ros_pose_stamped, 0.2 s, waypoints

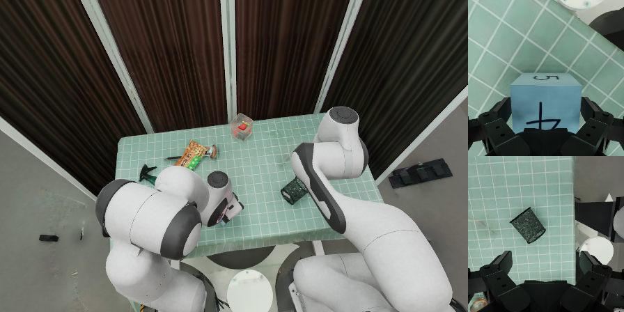R 327 -246 319, -1 1 -100, -100 1 1, 85. L 303 79 45, -1 0 -100, -61 79 0, 85. Camera -92 31 1212, 50 -1 -87, -6 -100 -2
right_pose: {position: {x: 0.3269, y: -0.2462, z: 0.3189}, orientation: {x: 0.705, y: -0.709, z: -0.010, w: 0.000}}
right_gripper: {position: 0.0850}
left_pose: {position: {x: 0.3033, y: 0.0789, z: 0.0455}, orientation: {x: 0.324, y: -0.946, z: 0.000, w: 0.005}}
left_gripper: {position: 0.0850}

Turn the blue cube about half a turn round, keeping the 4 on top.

left_pose: {position: {x: 0.3040, y: 0.0793, z: 0.0408}, orientation: {x: 0.324, y: -0.946, z: 0.000, w: 0.005}}
left_gripper: {position: 0.0450}
